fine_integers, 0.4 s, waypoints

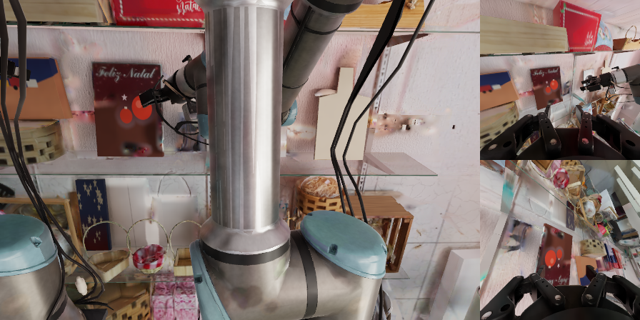R 541 130 237, 67 61 -42, -67 74 2, 87. L 347 380 334, 81 -43 -39, -47 -88 -1, 58. Camera -342 -67 418, 93 -5 -38, -4 -100 2
54056,13023,23656,-7194,19108,4855,8749,34719,38022,33430,23485,-5938,15542,5758

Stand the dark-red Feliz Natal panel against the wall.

52526,13258,23804,-6881,19261,4548,8760,34722,38028,33423,23482,-5954,15535,5748
